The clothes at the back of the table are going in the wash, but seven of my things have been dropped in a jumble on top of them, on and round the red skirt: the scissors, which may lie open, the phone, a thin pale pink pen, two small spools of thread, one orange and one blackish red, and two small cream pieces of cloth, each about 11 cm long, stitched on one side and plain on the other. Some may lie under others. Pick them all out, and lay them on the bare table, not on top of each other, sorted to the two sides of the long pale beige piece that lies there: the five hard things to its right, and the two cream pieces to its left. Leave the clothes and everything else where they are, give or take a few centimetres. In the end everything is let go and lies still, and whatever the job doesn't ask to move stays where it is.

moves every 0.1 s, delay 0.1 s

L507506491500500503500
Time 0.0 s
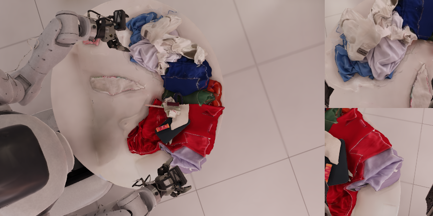C586 R524816215573554543551499414121e415813155 L473813346581559506504505400121e369808291

L514513481500500506500
L519515473499502507494
L519516473499502507494
L520515475499501507493e510499504
L520515474499501507500e510499506
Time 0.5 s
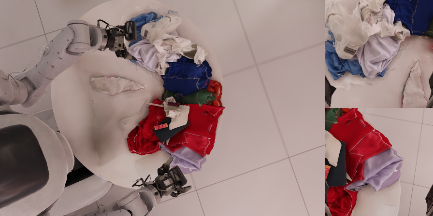C586 R524816215573554543551499414121e415813155 L480820337574568506503505400115e374809290

L518515475500502508494
L518516475500502508500
L520515474499502507495
L520515474499502507500
L519515475499501507495e518497502
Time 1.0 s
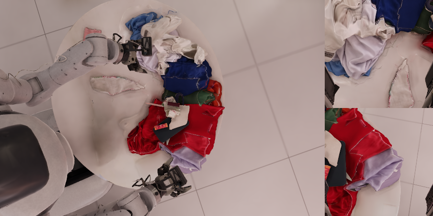C586 R524816215573554543551499414121e415813155 L488829325563577504501504400107e381808290

L519515474499501507500e518497503
L518515475500502507494
L519515475499502507500
L519515474499501508494
L519515475499501508500
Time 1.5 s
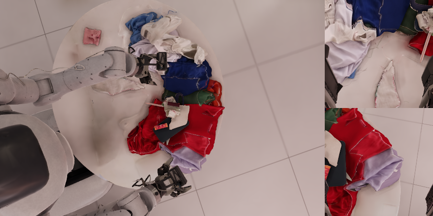C586 R524816215573554543551499414121e415813155 L497837313553585502499503400099e391806290

L519514474499502507495
L518515475499502507500
L519515475499501507495
L519515475500501508500
L519514475500502508494
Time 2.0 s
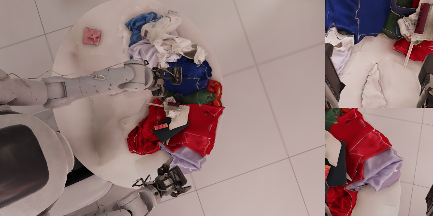C586 R524816215573554543551499414121e415813155 L506845301541591500498501400092e404802286

L519514474499502507500
L517513477499501506494e525484500
L514511481499501506500e522485502
L512508486500501505500
L508504491
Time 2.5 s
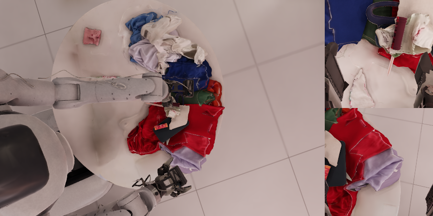C586 R524816215573554543551499414121e415813155 L514852290529596498496499400084e416795285

L506503492500501502500
L505505493
L506504492500501502500e510491504
L505503493e510491506
L505502498501500502500
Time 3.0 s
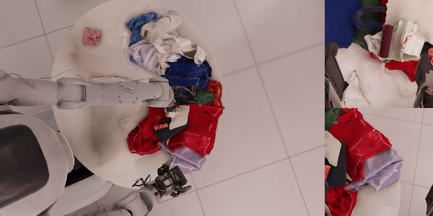C586 R524816215573554543551499414121e415813155 L516855285526597496495498400084e421791284

L504503497
L505503494500500501500
L504503494500501501500
L502501497
Le503497504
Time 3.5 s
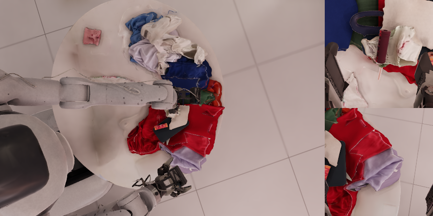C586 R524816215573554543551499414121e415813155 L518856284523597497495498400084e424788285

Le502498504
L501500503
L501500502
hold
hold
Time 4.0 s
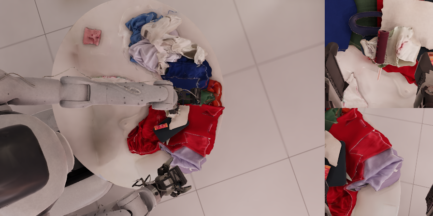C586 R524816215573554543551499414121e415813155 L518856283523597497495498400084e425787286

hold
L497504500495502502483
L494508500491504504483
L492512504488504505467
L491514502485505505476
L491517502486504504472
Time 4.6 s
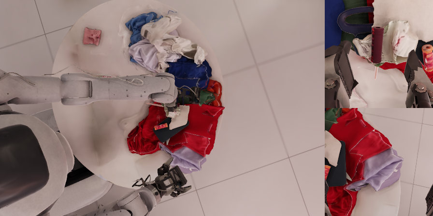C586 R524816215573554543551499414121e415813155 L516860282517597481488483402053e427785288

L493518502489503504484
L497516500494502503491
L500512499
L501507496e511483497
L499505498e507488497
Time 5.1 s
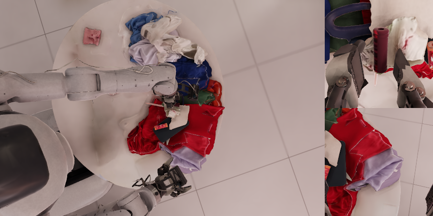C586 R524816215573554543551499414121e415813155 L514868282513594468485470406031e434774291

L500503499501500500469e502496499
L500501498500500500469
L500500497500501500482
L500500498500501500485
L500500498500500500485
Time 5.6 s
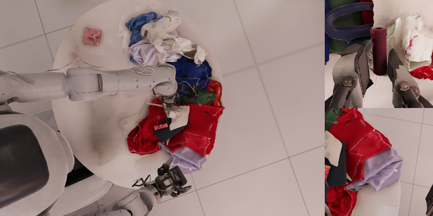C586 R524816215573554543551499414121e415813155 L514869282513594469485471406016e436772290

L500500498500500500485
L500491499
L500482499
L498473501e474536507
L493469500
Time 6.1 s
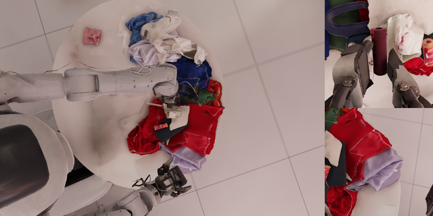C586 R524816215573554543551499414121e415813155 L514863282512594469485470406016e432778291

L492470502
L493473501
L496485501
L499496501
L499501501
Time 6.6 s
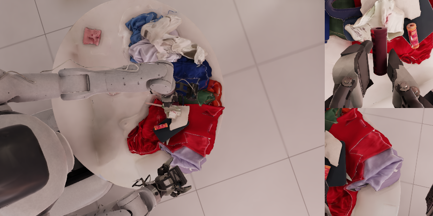C586 R524816215573554543551499414121e415813155 L511851282513594469484471406016e423787292

L499501501
L499501501
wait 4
L487502497502501499490
L475504493503502499490
L467507490504502498490
L465506490505502498490
L464507491506504498490
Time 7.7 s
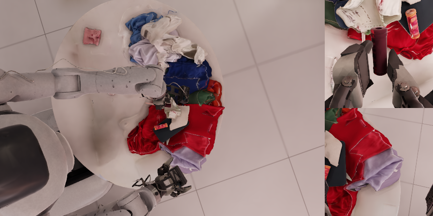C586 R524816215573554543551499414121e415813155 L502852279515595472484474405016e414795295

L465507491506504498490
L464506489505503498490
L464506489505503498490
L465507489505503498490
L465507489505503498490e471503517
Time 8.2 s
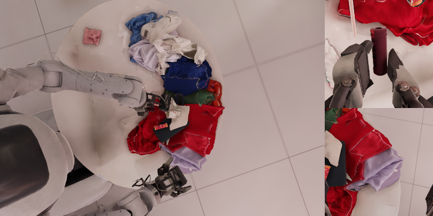C586 R524816215573554543551499414121e415813155 L484855275517597481479484404016e397801303

L466510489505503498490e473500520
L467514491505504498490
L469519491504503498490
L472523491504502499490
L477529492503502499490e485499508
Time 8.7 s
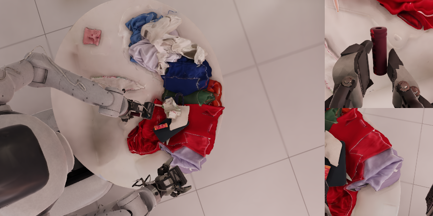C586 R524816215573554543551499414121e415813155 L469862271520597488475493403016e384803308

L482532493e490498507
L486535499503501500490
L489536498
L490536496
L491536496501501501490
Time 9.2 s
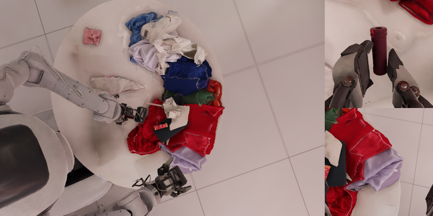C586 R524816215573554543551499414121e415813155 L462878269522597491474497404016e378803309

L494533497
L496530497
L499521498
L499514499
L500506498500501500520
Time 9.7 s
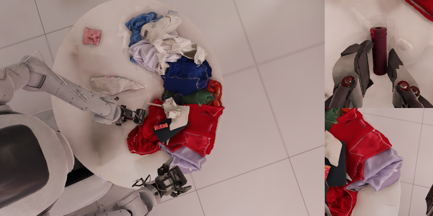C586 R524816215573554543551499414121e415813155 L460892269521597492473498404016e378805305

L500501498500501500520
R496509509498501504495 L501499498500500499516
R493518518496501508495 L502499498
R491522527496500510492 L501485500
R491522527495501511494 L502472502500501500500
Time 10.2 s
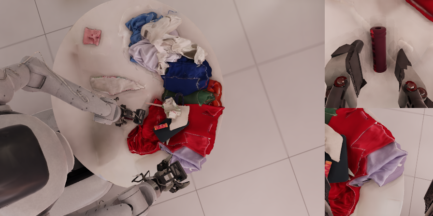C586 R522821219569561539550499413116e417813158 L459892268521597492473498404035e378805305

R492519524496501509492 L505466510501503500500
R494514521497500507494 L507466516501504501500
R494515518497500507500 L509466519501504501500
R497508512498500504500 L508478512
R495511514498501505495 L508480515502503500500
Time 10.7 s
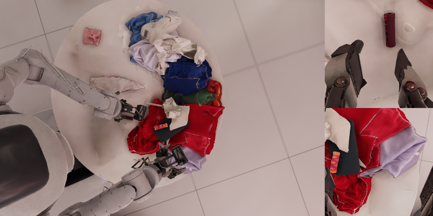C586 R518830228560573533549500413107e422814166 L461877274518598492468498405035e379802312

R494516518496501508495 L506477520502505502500
R493515518497500507500 L509477521502504501500
R494514520497501507494 L510482523502505502500e514486521
R491520523495502509495 L509484527502507503500e516482524
R491522527495501510492 L512486536504508503500
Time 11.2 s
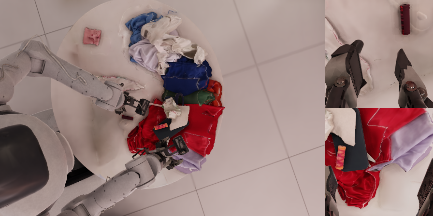C586 R515838236551582526546500411100e426813174 L463867282513599492459498409035e383797319

R491522527495501510494 L511489535504508504500
R491522527494501510492 L511492535503508504500
R490522528494501511495 L512493536503508504500e517479519
R494512517497501506500 L507496524502504502500e514481517
R495510515498501505494 L507496522502504502500
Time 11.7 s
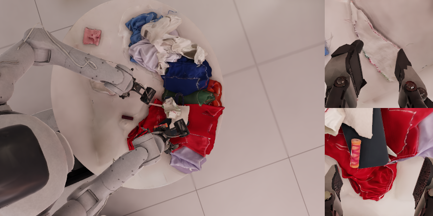C586 R510850247536592517544499410090e432810186 L467863298505600495446499416035e390789327

R495513515497501506494 L505498520502506503500
R494513516496500506500 L508497523502505502500
R497507510498500504500 L505498513501503501500e510484510
R497506509498500503495 L503498511501502501500e510483512
R497506509498501503495 L503497513502503502500
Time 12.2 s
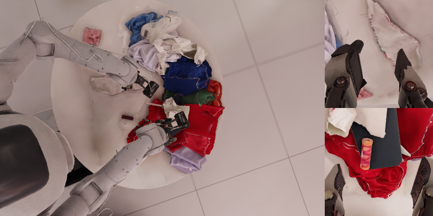C586 R508855253529595512543498410083e435807192 L470862306501600497439498420035e395783331

R496506509498501503500 L504498513
R497505507499501503500 L504499510501502501500
R498505506499500503500 L503499507e508487507
R498504505499500502500 L503498506500502501500e509485508
R498504506499501502500 L503498511
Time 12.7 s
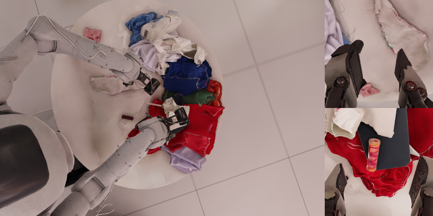C586 R507858256524597509542498409080e437805196 L471861310498600498436497423035e398779334

R498504505499501502500 L503499509501501501500
R500502503 L501499505
Re505499498 L501499501e503495502
Re505500497 Le502495502
L501499502
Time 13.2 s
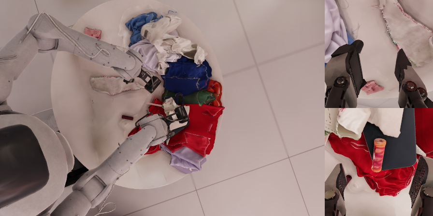C586 R506859258522597508541498409080e438804197 L471861313497600498435497424035e399776335

L501499501
hold
hold
R495507499501503499480
R490515498503505497480
R485522497504507497465
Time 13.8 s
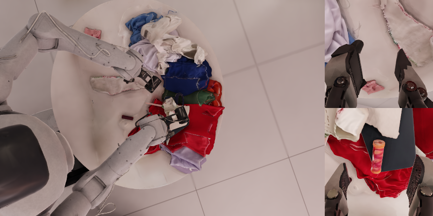C586 R506861258524597508538498408067e437804196 L471861313497600499435497424035e400776335

R483525497505508497475
R488524498504505498480e487508487
R492522499502502500491e498505489
R500516497500501499495
R500512499
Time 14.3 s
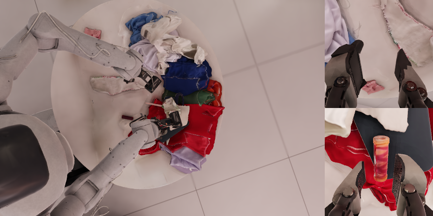C586 R501871258529595512530503405032e430808191 L471861313497600499435497424035e400775335

R499508500
R499506500
R500503501500500501468e506500496
R500501501500500501468e506500496
R502499499499499499481
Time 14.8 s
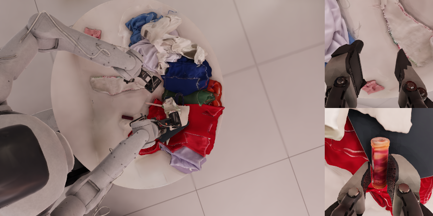C586 R501875258528595512530503405018e431808191 L471861313497600499435497424035e400775335

R500500499500500499483
R500500499500500500483
R500500500500500500483
R500491500
R500483500
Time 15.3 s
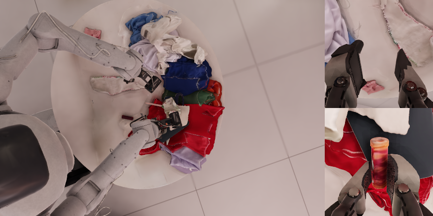C586 R501874257528595511530502405018e432808190 L471861313497600499435497424035e400775335

R500472496
R498467491
R498469489
R497474488e502503486
R498485492e503502490
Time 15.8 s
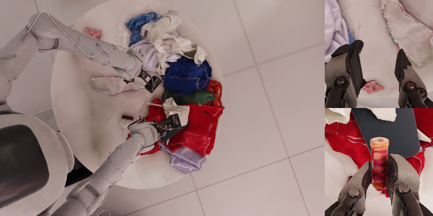C586 R500861254528595511530503405018e432809187 L471861313497600499435497424035e400775335

R500495497
hold
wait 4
R493502493500495499490
R487504486499490499490
R481507479498487498490
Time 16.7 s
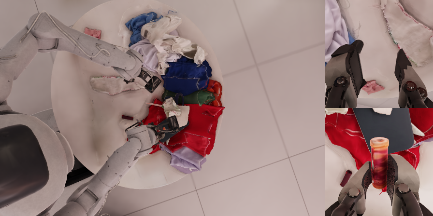C586 R498858251529595513535502406018e431811182 L471861313497600499435497424035e400775335

R478506476498485498490 Le503491504
R476507474498484498490 Le504489505
R477507473498484497490 L501500503
R476507474498484497490
R475506475498485498490
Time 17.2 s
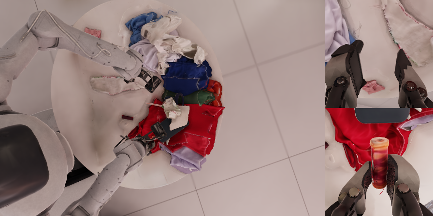C586 R486861240528594519559498420018e424813166 L472861313497600499435497424035e401773336

R475506475498486499490
R475505475498486499490 Le504489504
R474505476498486500490 Le505488505
R473504476497487501490 L500499504
R473504477497488502490
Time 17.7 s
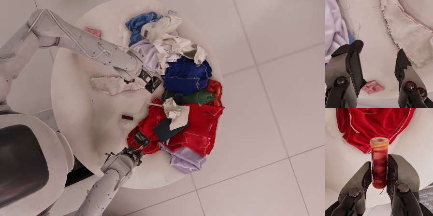C586 R473863228524595523578495438018e418811148 L472861313497600499435497424035e402771337

R473504478498489502490
R474507479498489502490
R474511479498489503490e500486470
R478519481498491502490e503487473 Le504491503
R482524482498491501490 Le504490503
